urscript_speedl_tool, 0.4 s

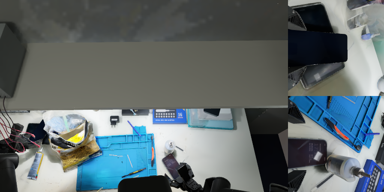R 152 1247 191, -36 76 54, 83 0 55, 96. L -635 1248 361, 22 84 50, 92 0 -40, 74. Camera 1296, -1 89 45, 100 1 0

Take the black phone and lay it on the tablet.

speedl(in_tool([-0.013, 0.018, -0.004, -0.05, 0.00, 0.06]), a=5) # right
rq_move(26) # right
speedl(in_tool([0.013, -0.007, 0.019, 0.01, 0.00, -0.03]), a=5) # left
rq_move(120) # left
